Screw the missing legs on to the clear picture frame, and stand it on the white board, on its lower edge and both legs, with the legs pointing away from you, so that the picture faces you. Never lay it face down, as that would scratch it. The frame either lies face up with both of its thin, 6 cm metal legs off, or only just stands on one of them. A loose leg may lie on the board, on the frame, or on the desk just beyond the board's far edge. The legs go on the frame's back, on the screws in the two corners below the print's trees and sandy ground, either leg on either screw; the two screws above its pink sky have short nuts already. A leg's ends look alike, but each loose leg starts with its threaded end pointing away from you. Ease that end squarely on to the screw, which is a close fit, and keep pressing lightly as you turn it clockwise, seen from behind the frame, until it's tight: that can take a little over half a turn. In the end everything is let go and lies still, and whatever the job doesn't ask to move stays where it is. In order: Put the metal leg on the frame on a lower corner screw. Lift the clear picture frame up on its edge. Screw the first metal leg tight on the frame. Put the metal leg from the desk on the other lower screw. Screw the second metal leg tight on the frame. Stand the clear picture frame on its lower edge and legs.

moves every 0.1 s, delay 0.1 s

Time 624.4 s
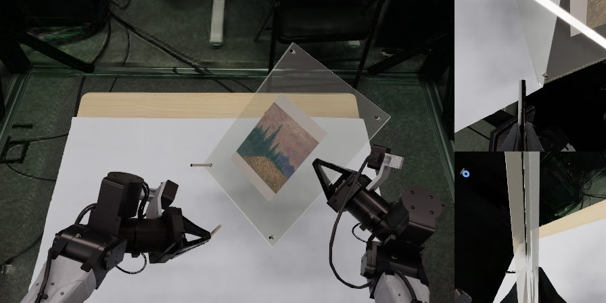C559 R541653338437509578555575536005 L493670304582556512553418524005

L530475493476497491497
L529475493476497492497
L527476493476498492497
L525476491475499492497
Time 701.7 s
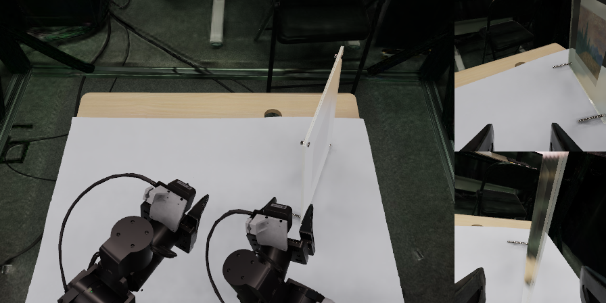C559 R529663320538511592589468467068 L485658323548528583586502450041

R505484494506503515500
R507482494505503516500
R509483494503503515500
R511481494503502518500 L507500500500499499505
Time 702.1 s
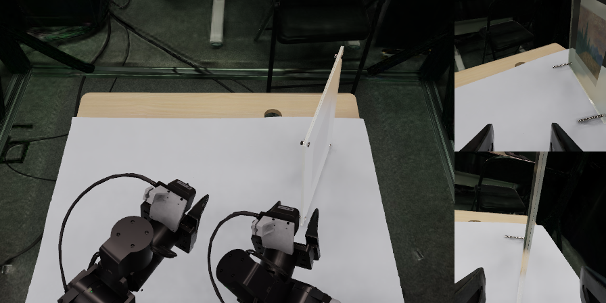C559 R533661317539516591590471466068 L485658323548528583587501450042

R513481494502502520500 L513500499499499498505
R519481492499501521500 L527500498499498496505
R523480491497501523500 L538498496499497495500
R517484494498501520500 L529496498500496495500
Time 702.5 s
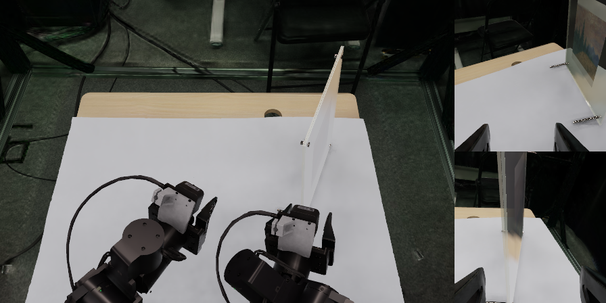C559 R540656314537525590593483467068 L493662321548530582586499449048

R520485493497501519500 L528489501501494493505
R527487490493500516500 L534481502502494491505
R531486488492499515500 L540484500501495492500
R527485489494497513500 L541485500501494491500
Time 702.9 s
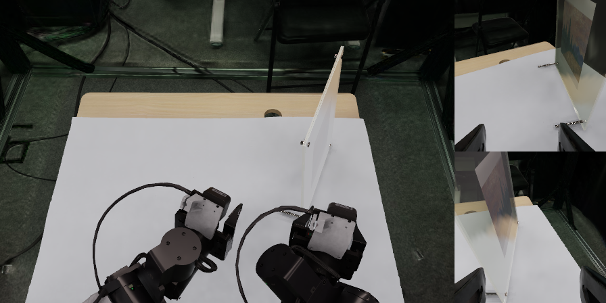C559 R550652311534536587593497465068 L504662321547528584588496452053

R523490490493495508500 L542484500501494490500
R520495491492494504500 L541485499500494490500
R518494492492493503500 L543485500500494490506
R516494492493492502500 L545485501500494490507
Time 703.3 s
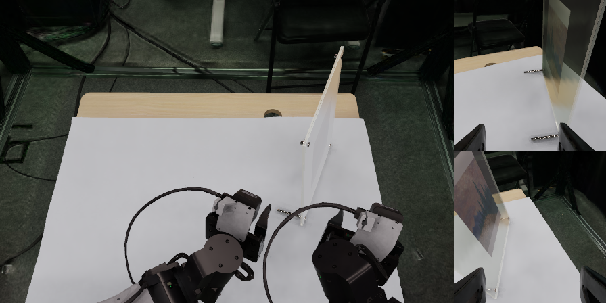C559 R560651308533544584593501463068 L517662320545527585589490456057

R509494494495491501500 L536486501501495491500
R506495494495490501500 L529488505501496492500
R508494494496490501500 L526490510501497493500
R510492493497491501500 L522489508501498494500
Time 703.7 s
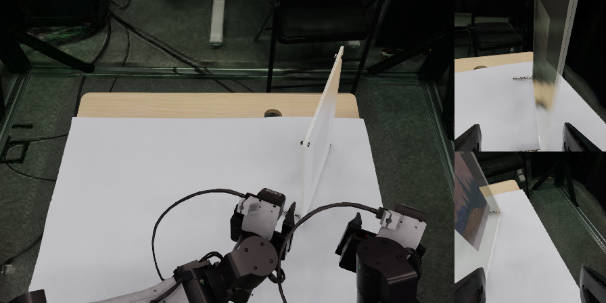C559 R567652306532549581593500463068 L525662323543525587590486460059

R506491494497489501500 L515490503501499496500
R503490496497487501500 L510488501501500496500
R501491497498488501500 L510488500502500496500
R496492499499487501500 L510489500502501497500
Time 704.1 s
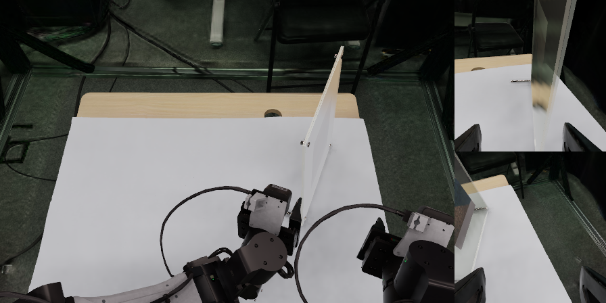C559 R573650304531552580593500464068 L525662323542525587591485461059

R494494500499488501500 L510489500501501497500
R496493500499490501500 L510490499501501497500
R498492500499492501500 L510490500501501497500
R500492499499493501500 L510490500501501497500
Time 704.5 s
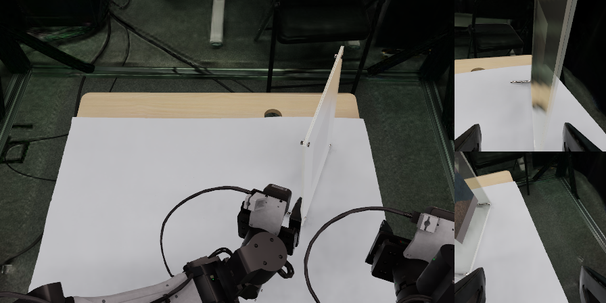C559 R574650304526554580595500469068 L526662323542524587591484461059

R501492499500494501500 L510490500501501497500
R499492499501494501500 L510490500501501497500
R495492500501495500500 L510490500501501498500
R494492501501495500500 L508493499
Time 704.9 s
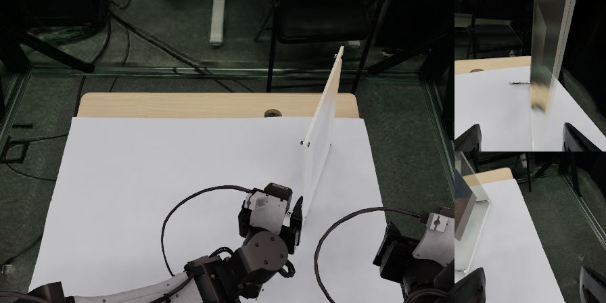C559 R575650304523555580596500472068 L527660324542523588590483461059

R495493500 L506497498
R496493500 L505499498
R496494499 L505499498
R497494499 L505498498
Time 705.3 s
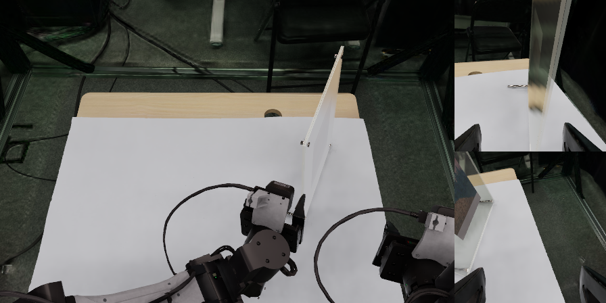C559 R575650304522555581597500474068 L527660324542523588590483461059

R497494499 L505499497
R497494499 L504499497
R498494499 L504499498
R498494499 L504499498
R498494499 L504499498
R498494499 L504499498
R498494499 L504499498
R498494499 L504499498
R498494499 L503499498
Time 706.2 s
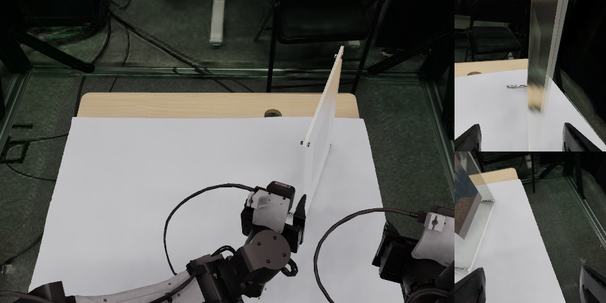C559 R575650304521555581597500474068 L528659324543523587590483460059

R498494499 L502499499
R499495499
R499497499
hold
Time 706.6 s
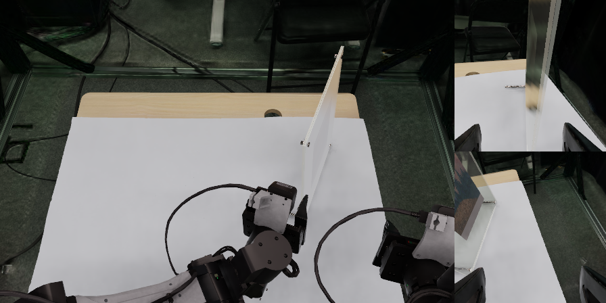C559 R574648304521555581597501475068 L528659323543523587590483460059

hold
hold
L505500502
L509500505501499501500
L516501510502499502500
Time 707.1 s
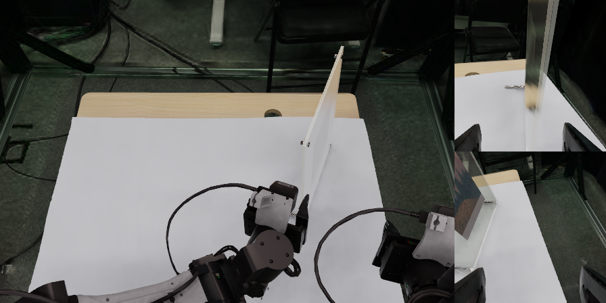C559 R574648304520555581597501475068 L530659325543523588590483460059

L520502513502498503500
L518502518502499503492
L513501519502499502492
L507501517
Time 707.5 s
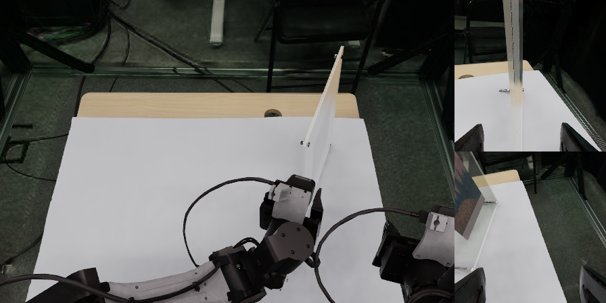C559 R574648304520555581597501475068 L537661328541523588591485461052

L504500517502500501494
L503500516501500501494
L503500514
L503500511
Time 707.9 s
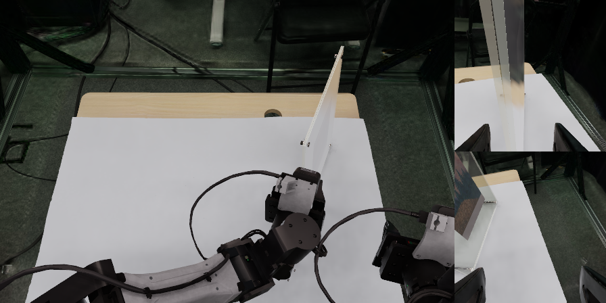C559 R574648304521555581597501475068 L538661332539523589592486463046

L503502510501502501494
L503503511501502501494
L504503512
L504501511
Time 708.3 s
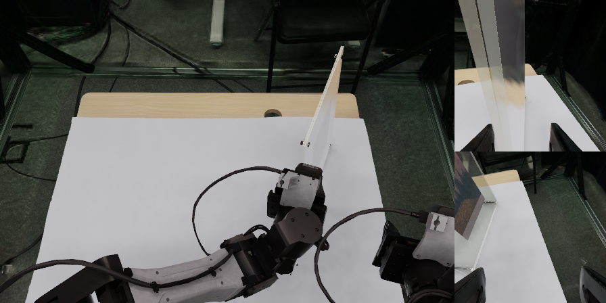C559 R574648304521555581597501475069 L539662335539523589592486463041

L503499508
L501498506
L500498505
L500498505
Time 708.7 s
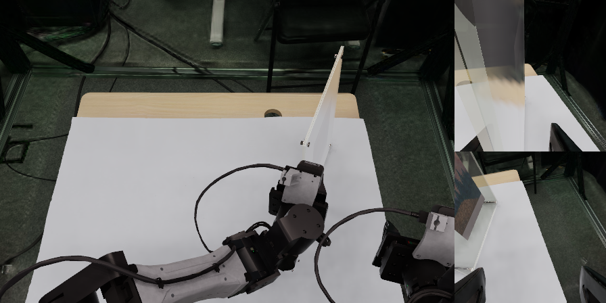C559 R574648304521555581597501475069 L539662335540523589592486463041

L500498505
L500498505
L500499504
hold
hold
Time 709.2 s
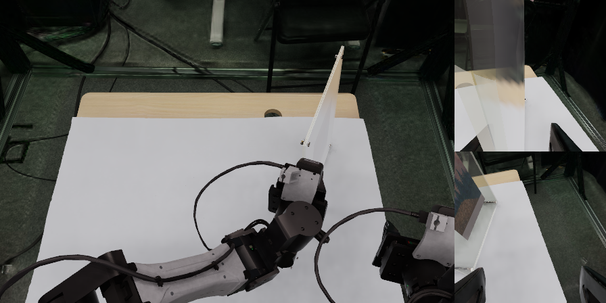C559 R574648304521555581597501475069 L539662336541522589591487462041

hold
hold
hold
hold
L499502500500500500480
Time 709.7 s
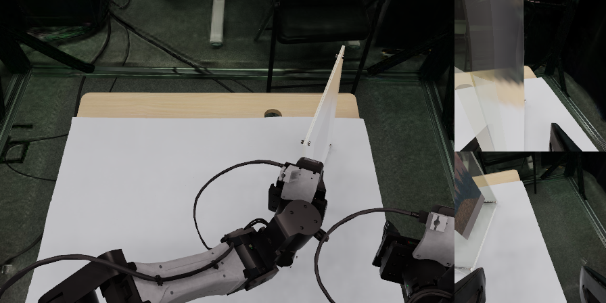C559 R574648304521555581597501475069 L539661337541522589591487461041

L497502501500500500480
L497502501499500500470
L497503500499500501479
L498503498
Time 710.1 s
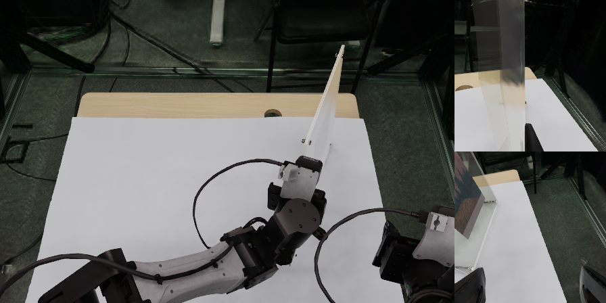C559 R574648304521555581597501475069 L539661337541522589591486461005

L498503498
L498503498
L498503498
L498503498
L498503498
L498503498
L498502498
L498502498
L498502498
L498502499
L498502498
L499501499
L498501499
L499501499
L499501499
L499501499
L498501499
L498499499
L499495499
L499493499
L499490498
L499488498
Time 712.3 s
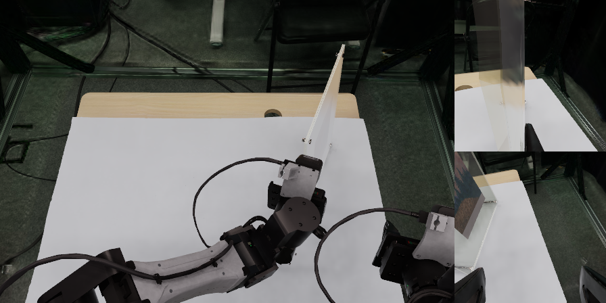C559 R574648304521555581597501475069 L539661337541522588591486461005

L499487498
L499488498
L499489498
L499489498
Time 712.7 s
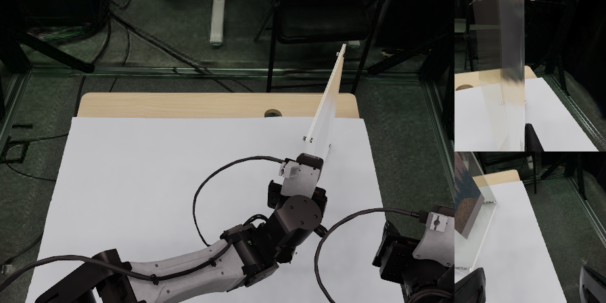C559 R574648304521555581597501475069 L539660337541523588591487461005

L499489498
L499485498501502498496
L499481498501505498496
L500477498501509498496
L501474497502513498496
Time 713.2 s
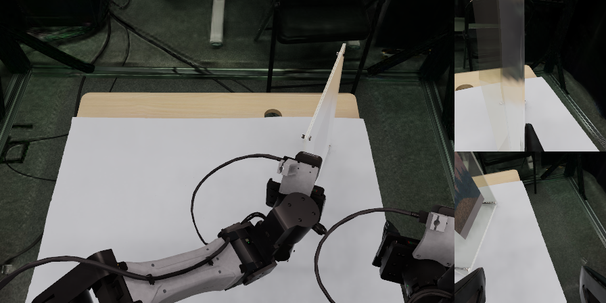C559 R574648304521555581597501475069 L538659338544525586590487458005

L501476496502516498496
L502477495503519497496
L502479493503522496496
L503480491503524496496
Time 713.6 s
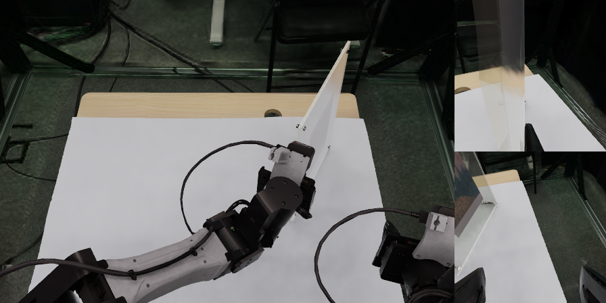C559 R574648304521555581597501475069 L535658341552527581586488450005

L505481489503527495496
L506481488502528495496
L509481485502530495496
L511481482502531494496
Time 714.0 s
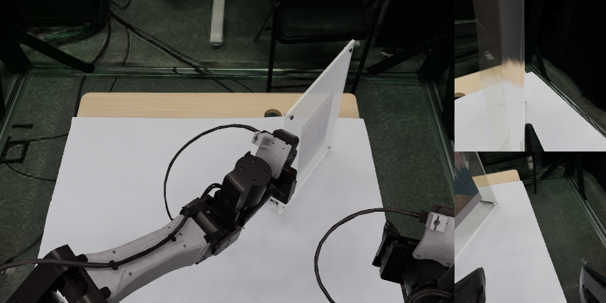C559 R574648304521555581597501475069 L530658346564528572577487437005

L511481480502532494496
L511482478502532494496
L511481479502533494496
L511481479502532494496
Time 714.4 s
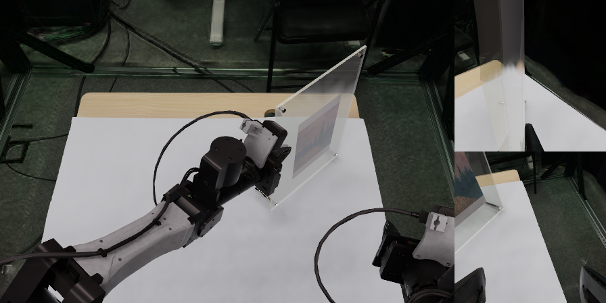C559 R574648304521555581597501475069 L528658347577528557562485423005

L512480481503532494496
L513480483503532494496
L512480485503532494496
L510480484503532494496
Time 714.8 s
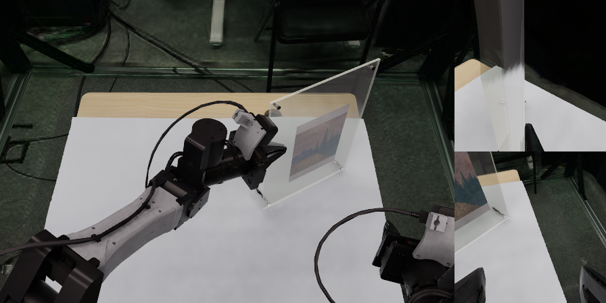C559 R574648304521555581597501475069 L526658348589528537542484411005

L509480483503532494496
L509480482502532493496
L510480481502527493496
L510482480502524493496
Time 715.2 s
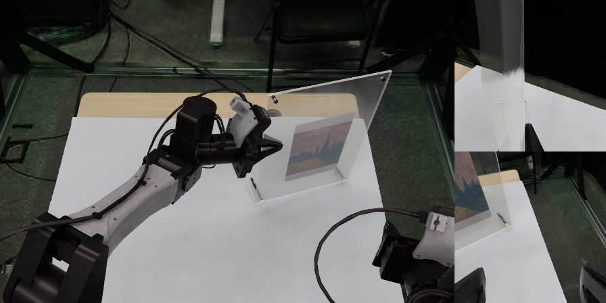C559 R574648304521555581597501475069 L525658349594528520526483405005

L509484481502523493496
L508485483502521493496
L507487486502519493496
L508486485502516493496
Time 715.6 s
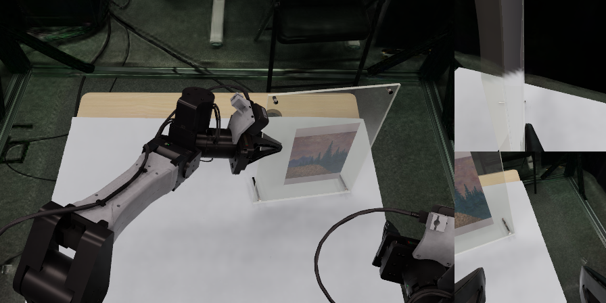C559 R574648304521555581597501475069 L525659348596527509514483402005

L509485484501513494496
L509484484500511494496
L510484485500510494496
L510484486500510494496
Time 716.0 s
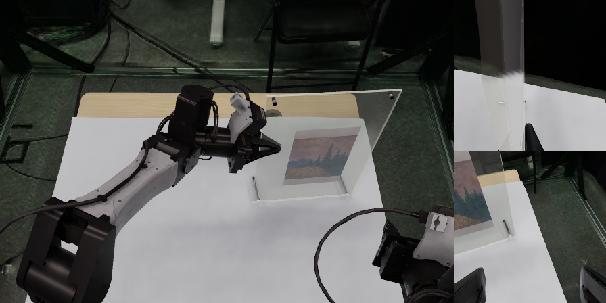C559 R574648304521555581597501475069 L525659348596527506511484402005

L509484486500509495496
L509484487500509494496
L509484487500509494496
L509484487500509495496
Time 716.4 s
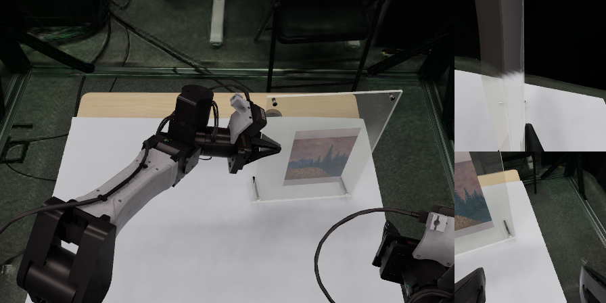C559 R574648304521555581597501475069 L525659347596526506510484402005

L509484487500509495496
L509483487500509494496
L509484487500509494496
L509484487500509494496
L509484488500509494496
L509484488500508495496
L509484488500509495496
L509484488500508494496
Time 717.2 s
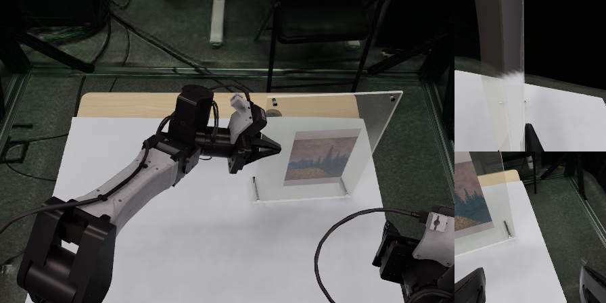C559 R574648304521555581597501475069 L525659347596527505510484402005

L500500500500500500496
L500500500
hold
L503499498
L503499498
L503499498
L503499498
L503499498
L502499498
L502499499
L501499499
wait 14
L499500500
L498502500500500498496
L497503500
L496506499500501497496
L496506498500501497496
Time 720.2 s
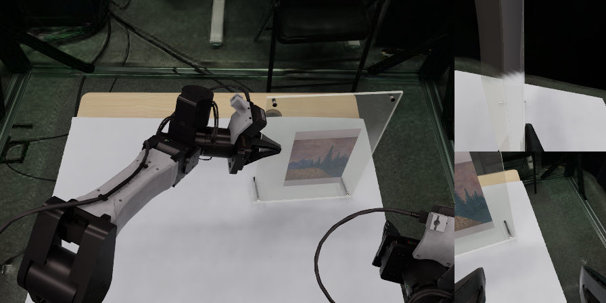C559 R574648304521555581597501475069 L525659347597526505509484402005

L495507498499501497496
L495507498499501497496
L495507498499501497496
L496506498
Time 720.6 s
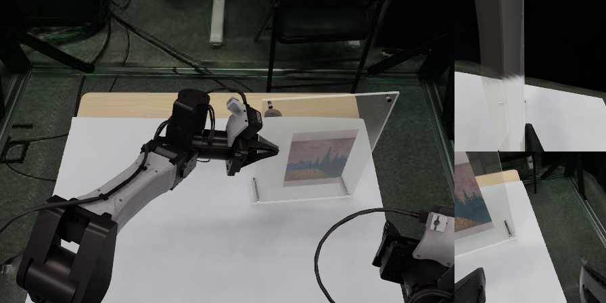C559 R574648304521555581597501475069 L523661347597523505509484402005

L498505498
L499504498
L499504498
L498504498
L499504498
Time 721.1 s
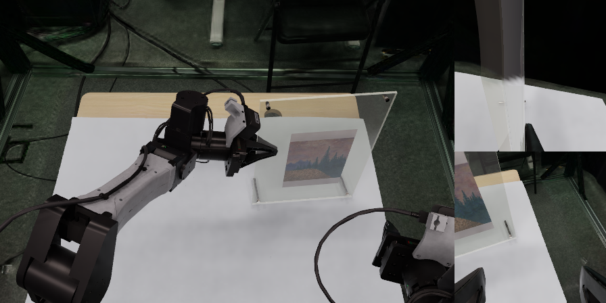C559 R574648304521555581597501475069 L523661347597522505509484402005

L499503499
L499503499
L499503498
L499503498
L499503498
L499503498
L499503498
L500502499
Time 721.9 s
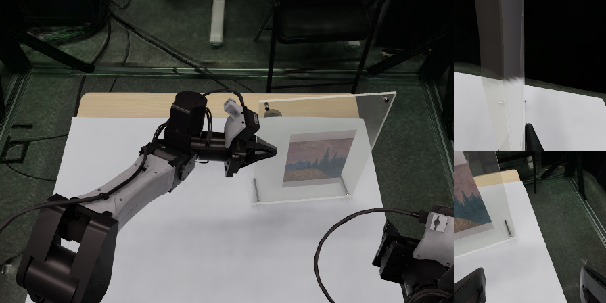C559 R574648304521555581597501475069 L523661347597522505508484402005

L500502499
L500502499
L500502499
L500502499
L500502499
L500502499
L500502499
L500501499
L500501499
L501501499499500500540
L500500499500500500540
L500500501501499500540
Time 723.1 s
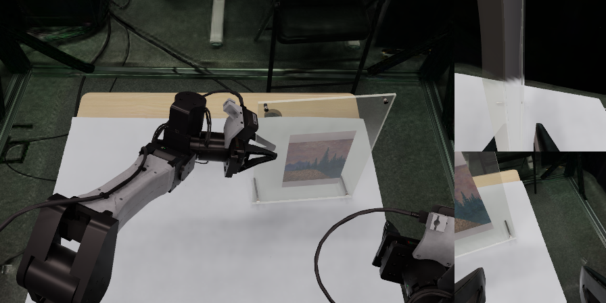C559 R574648304521555581597501475069 L523661346598520502506482402048

L500501503502498501526
L500501504502498501517
L500502505503498502505
L493500505503497502500
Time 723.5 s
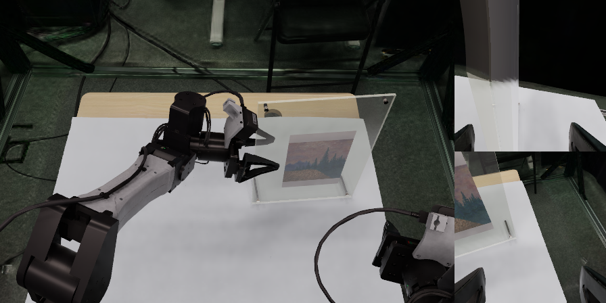C559 R574648304521555581597501475069 L523661346598520501505481402069

L487499505503497502500
L476495506504497501500
L468491505505497501500
L464485502507498501500
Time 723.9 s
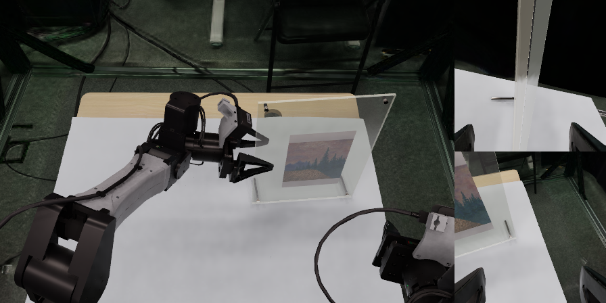C559 R574648304521555581597501475069 L517663346598521501507475403069

L464478500510499500500
L464476497512498499500
L465476497513496499500
L475481496511497500500
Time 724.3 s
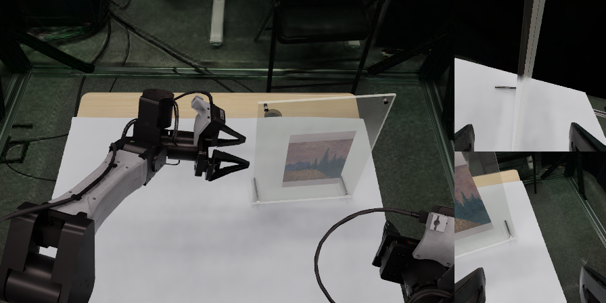C559 R574648304521555581597501475069 L504658346598520504509476403069

L479485495510496501500
L481488495509496502500
L479488495508494502500
L481487497509495502500
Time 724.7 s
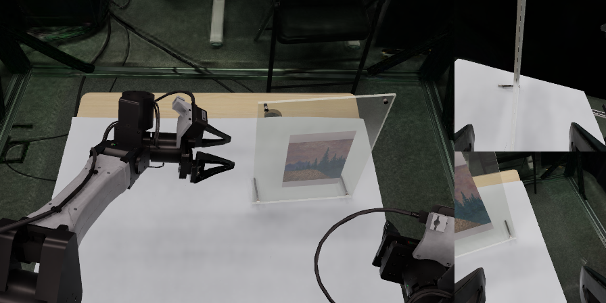C559 R574648304521555581597501475069 L499656344598520507511477403069

L486489497508496502500
L488492498507496502500
L489493498507496502500
L488493498507496502500
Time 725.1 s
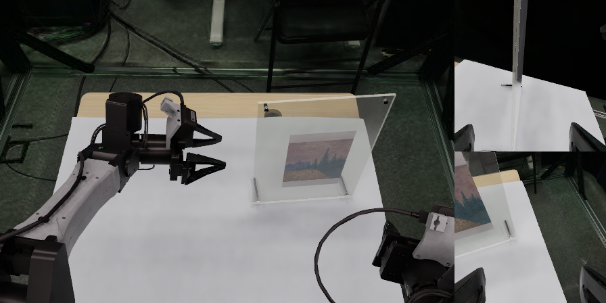C559 R574648304520555581597501475069 L496655343598519509514478403069

L488492498507496502500
L488492498507496502500
L491493499506496502500
L494494499506497503500
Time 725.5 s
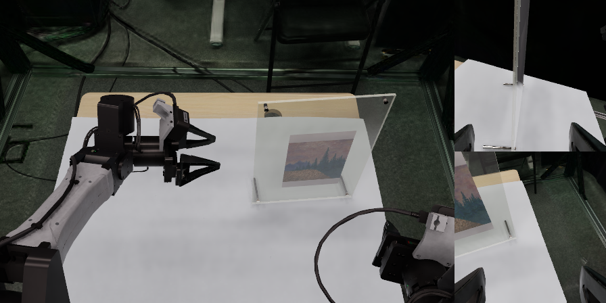C559 R574648304520555581597501475069 L493654342598519511515479404069

L496495500506498503500
L496494501507498503500
L496493502508497502500
L497492502508497502500
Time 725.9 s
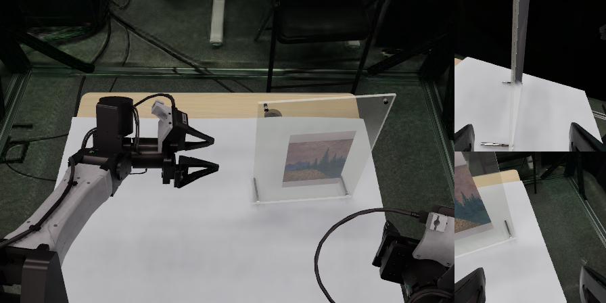C559 R574648304520555581597501475069 L493654342597520511515478404069

L496493502507497502500
L496494502506497502500
L496494502506497502500
L496494502506497502500
L496494502506497502500
L496494502506497502500
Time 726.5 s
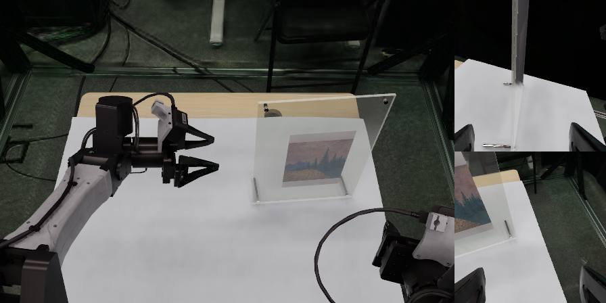C559 R574648304520555581597501475069 L493653342597519511515479403069

L497496502505498502500
L498499502504498503500
L499501503503498502500
L499501503502498502500
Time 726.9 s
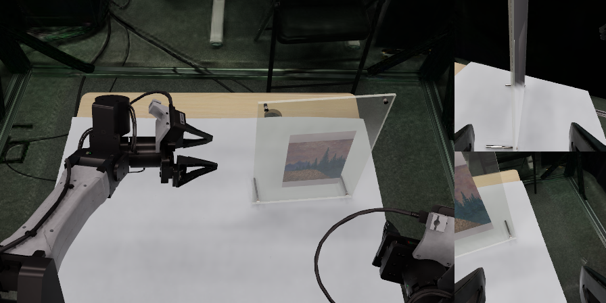C559 R574648304520555581597501475069 L492652341597519513516482403069

L499501503502498502500
L499501502
L499501502
L499501502
L499501502
L499501502
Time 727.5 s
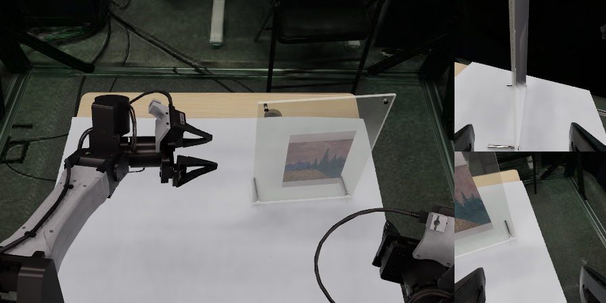C559 R574648304520555581597501475069 L492652342597520513517483403069

L499501502
hold
hold
hold
hold
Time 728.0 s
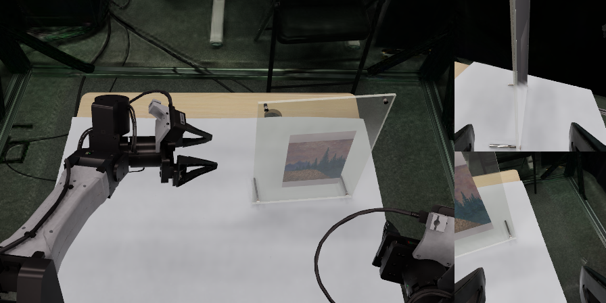C559 R574648304520555581597501475069 L492652342597520514517484403069

hold
hold
hold
hold
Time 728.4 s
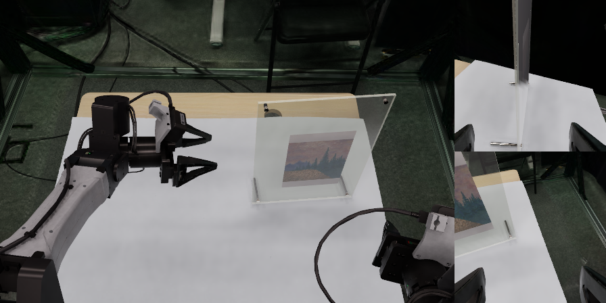C559 R574648304520555581597501475069 L492653342597521515518484403069

hold
hold
hold
hold
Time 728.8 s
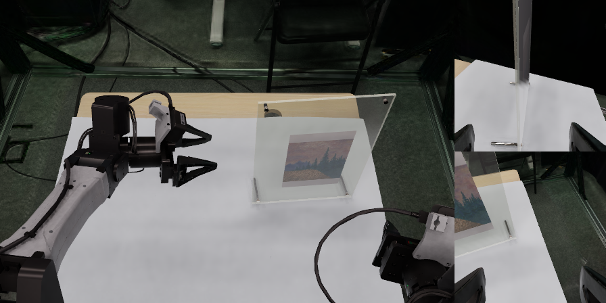C559 R574648304520555581597501475069 L492653342597521515518484403069

hold
hold
hold
hold
